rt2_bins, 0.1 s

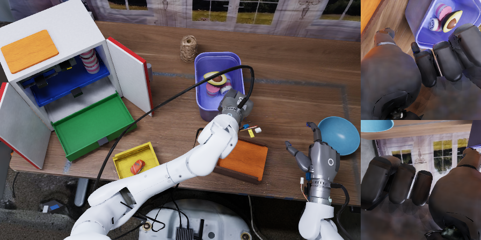R 475 -276 167, 75 31 -58, -61 67 -43, 76, tips -67 -120 237, -65 -209 236, -22 -139 132, -6 -145 127, 10 -152 120. L 521 -74 170, 13 11 -99, 99 -12 12, 38, tips -55 145 223, -55 195 223, -24 151 121, -4 154 117, 18 153 117. Camera 25 59 1118, 44 5 -90, 11 -99 0

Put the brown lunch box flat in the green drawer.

0 128 128 128 128 128 128 47 128 128 128 128 128 128 128 128 128 128 128 128 128 128 128 123 126 126 127 129 127 155 128 128 128 128 128 128 128 128 128 128 128 128 128 128 128
